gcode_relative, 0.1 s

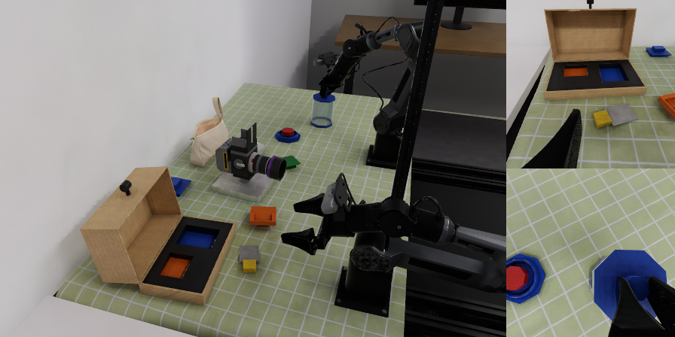R 243 -502 129, 45 -28 -85, -52 -86 1, 22. L 161 302 146, 97 -1 -23, 0 -100 4, 100. Camera 0 1059 745, 27 -81 -52, -95 -32 0

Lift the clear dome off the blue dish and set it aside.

T1 G91 G1 X0.2 Y-0.2 Z-0.7 A0.0 B0.0 C0.0 S33.0
